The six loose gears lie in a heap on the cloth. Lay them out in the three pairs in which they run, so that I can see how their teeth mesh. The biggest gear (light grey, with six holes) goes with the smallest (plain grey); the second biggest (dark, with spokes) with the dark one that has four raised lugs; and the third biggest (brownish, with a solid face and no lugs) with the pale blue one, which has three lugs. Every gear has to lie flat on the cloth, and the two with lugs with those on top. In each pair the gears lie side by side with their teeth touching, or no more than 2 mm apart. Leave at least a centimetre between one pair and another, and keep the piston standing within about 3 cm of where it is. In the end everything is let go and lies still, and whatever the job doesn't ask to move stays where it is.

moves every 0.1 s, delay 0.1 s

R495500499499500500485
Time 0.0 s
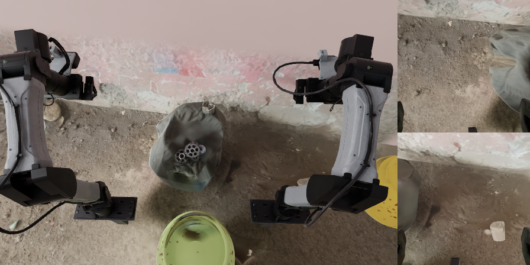C561 R586650364503588547600498497098 L407650367501589546600499499098

R490500497499500500485
R474506494497500500492
R463512490495500501500
R449521484492501501500
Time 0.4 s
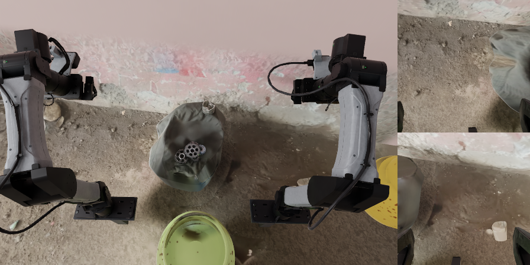C561 R578652364500589545600499502084 L407650367501589546600499499098

R443526480492504501500
R440529478492506501500
R441531480492508501500
R443531484493510500500
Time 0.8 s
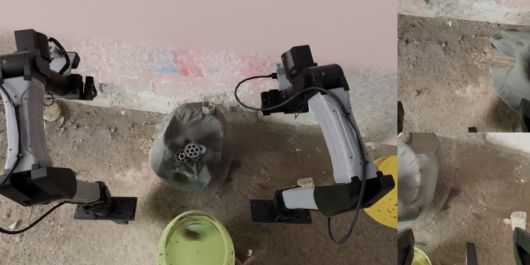C561 R556662357497594533600500509084 L407650367501589546600499499098

R441533487493510500500
R439537489492510500500
R438538490492509501500
R438537490493509501500
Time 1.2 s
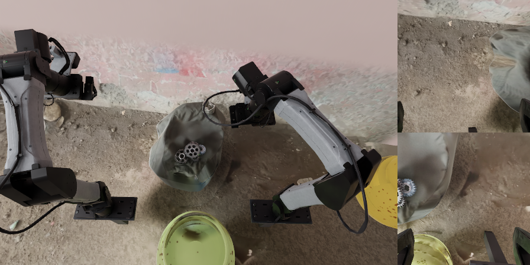C561 R534673351498597523600500508084 L407650367501589546600499499098

R436536489493508501500
R434536488492507502500
R432534487492506503500
R436530489494506504500
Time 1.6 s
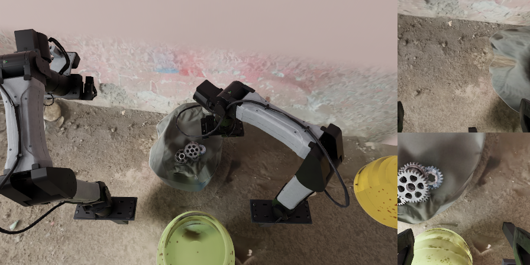C561 R514687347501599513600498506084 L407650367501589546600499499098

R443529490494505504500
R459530493495504503500
R471531496497504503500
R484520498498503502500
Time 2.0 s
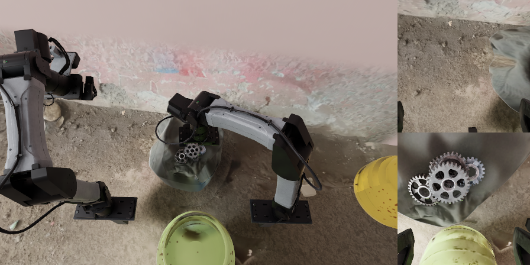C561 R499697345499600508600501504084 L407650367501589546600499499098

R492512498
R497506498
R499505497
R501505496
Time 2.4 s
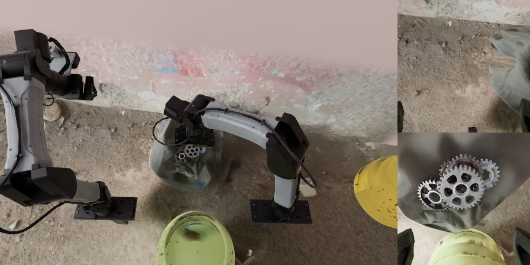C561 R496699345496600508600503503084 L407650367501589546600499499098

R501505496
R502505497
R502504497
R502502498
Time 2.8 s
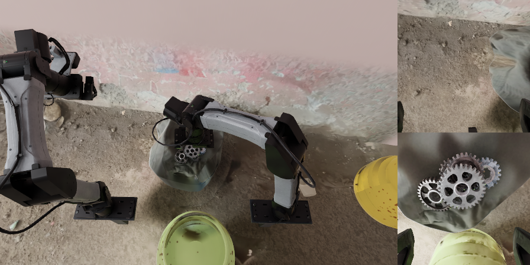C561 R496700344497600508600503502084 L407650367501589546600499499098

R502501498
R502501499
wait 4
R500502501
R499505503500501501500
R498514507
R496522512501502502500
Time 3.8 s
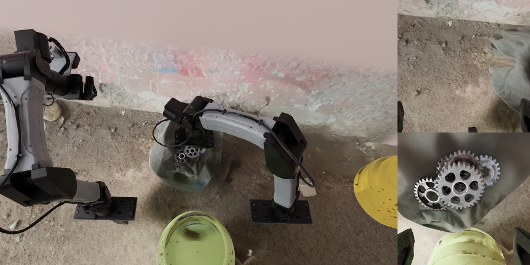C561 R497701344498600506600502502084 L407650367501589546600499499098

R494527512502502503500
R493527513502502504500
R492525512503501504500
R490524512503501505500
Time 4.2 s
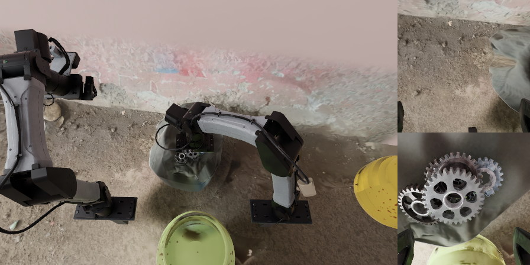C561 R497711345499600505600501501084 L407650367501589546600499499098

R491520511503501504500
R492517510502501504500
R492509510503501504500
R494505509502500503500
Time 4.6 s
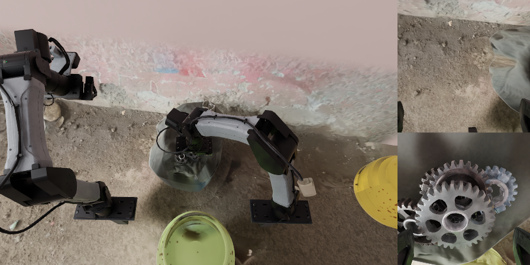C561 R496718346498600506600502500084 L407650367501589546600499499098

R495501507502500503500
R496500506
R497499506
R498499505
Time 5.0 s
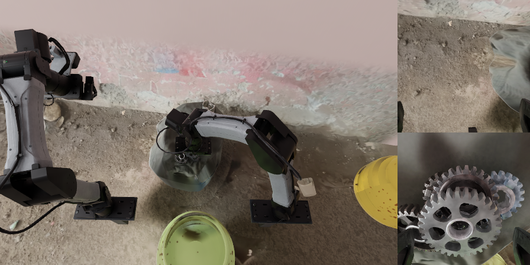C561 R495718347497600507600503500084 L407650367501589546600499499098

R499499505
R499500503
hold
hold
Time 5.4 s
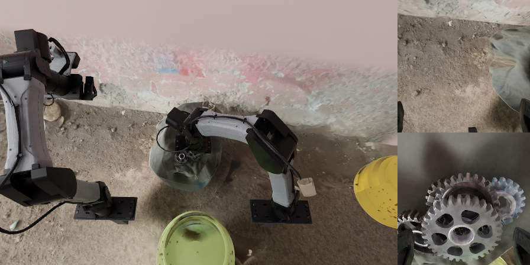C561 R495718348496600508600504500084 L407650367501589546600499499098

hold
hold
R500500499500500500465
R500500499500500500465
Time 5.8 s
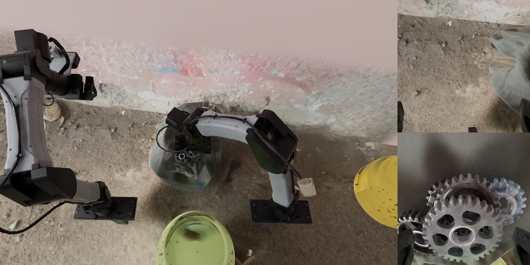C561 R495718348496600508600504500067 L407650367501589546600499499098

R500499500500500500482
R500499500500500500488
R500499500500500500488
R500499500500500500488
R501487499
R501475498
R499474504
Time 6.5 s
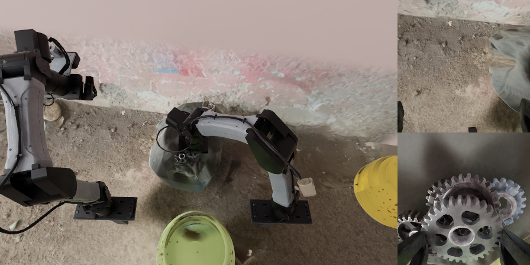C561 R496718347497600507600503500061 L407650367501589546600499499098

R496473513500500501490
R492479531499500500490
R492488546497500498490
R494498555495500496490
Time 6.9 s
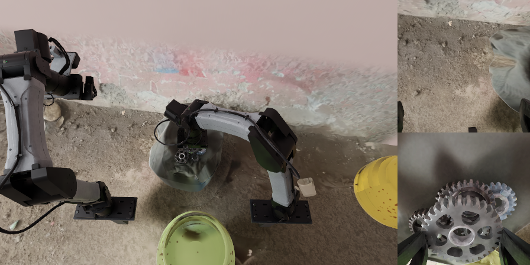C561 R493711356496600507600504499061 L407650367501589546600499499098

R498503552494499494490
R501509536494498494490
R501514521495497495490
R504518505496497496490
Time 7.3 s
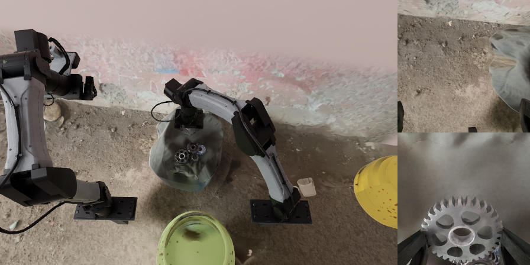C561 R492716373500600503600500497061 L407650367501589546600499499098

R502519498497497498490
R500515498
R499514500
R497509501
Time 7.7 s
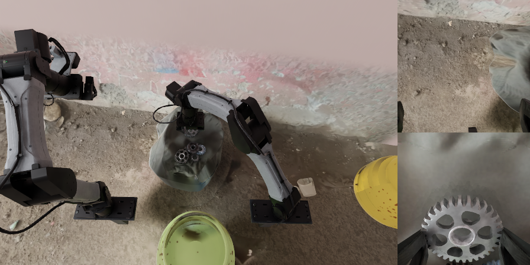C561 R493721372502600499600498499061 L407650367501589546600499499098

R497506501
R497503501
R498502501
R499502500
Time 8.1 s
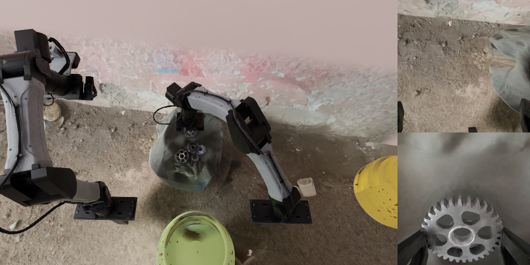C561 R493722372501600500600499500061 L407650367501589546600499499098

R499502500
hold
hold
hold
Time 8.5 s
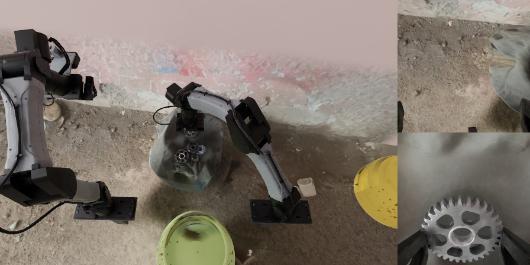C561 R493723372502600500600498500061 L407650367501589546600499499098

hold
hold
R499498501
hold
R499498501
R499499501
R499499501
R499499501
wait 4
R499499500500500500516
R500498500500500500516
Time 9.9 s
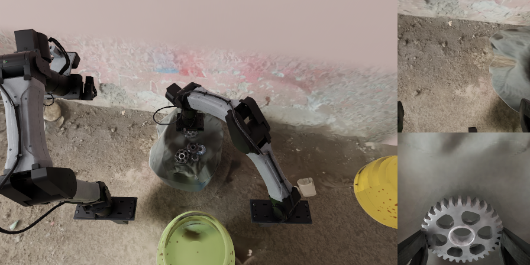C561 R493723372501600500600499500063 L407650367501589546600499499098

R500487500500500500512
R501478499
R504466490499503499496
R507459481499506499500
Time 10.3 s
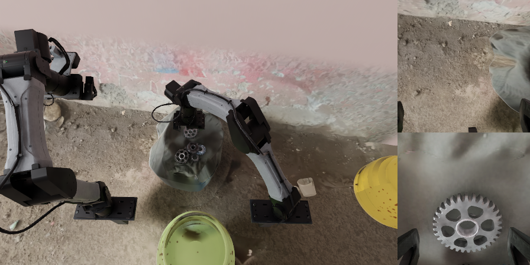C561 R491718374500600502600500500074 L407650367501589546600499499098

R514468457498515499500
R515473438499522501500
R514487441500522502500
R505499459501519503500
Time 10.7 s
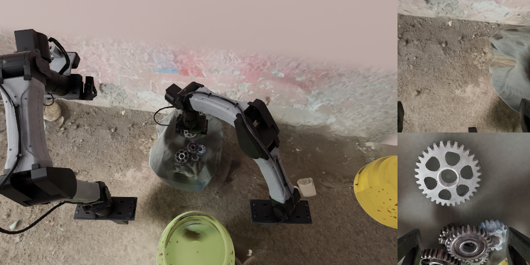C561 R496712357504600497599496487072 L407650367501589546600499499098

R499513485502514504500
R499521497502510503500
R499519501502507503500
R499516501502505502500
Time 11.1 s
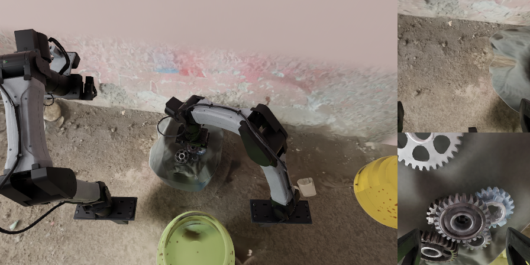C561 R495717353501600499597499478072 L407650367501589546600499499098

R500512500501503501500
R502510499
R504508498
R505508497
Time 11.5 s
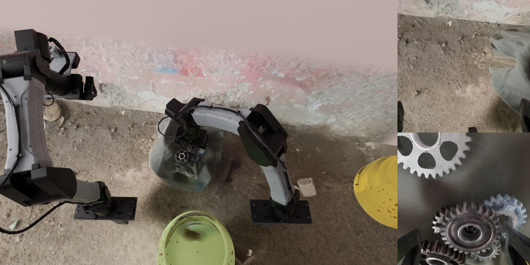C561 R494719354498600501597502477072 L407650367501589546600499499098

R506508496499502498500
R507508496499502498500
R506506496499502498500
R504503498
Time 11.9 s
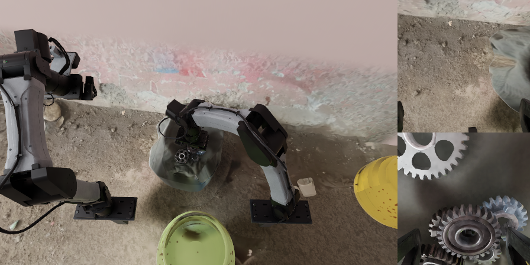C561 R495721353499600500597501475072 L407650367501589546600499499098

hold
hold
R501500500500500499464
R500499500500500499464
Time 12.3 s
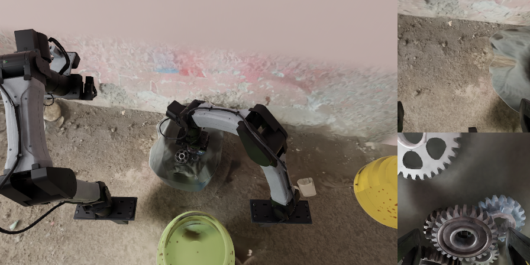C561 R495721353499600500597501475055 L407650367501589546600499499098

R500499500500500500481
R501500501500500500487
R501500501500500500486
R500499500500499500486
R500484500
R500469500
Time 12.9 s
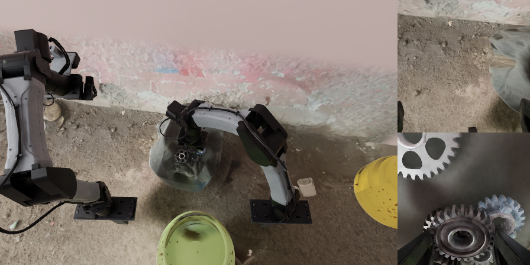C561 R495721353500600500597500474050 L407650367501589546600499499098

R504468505
R508472510
R523482521501500500490
R533486532
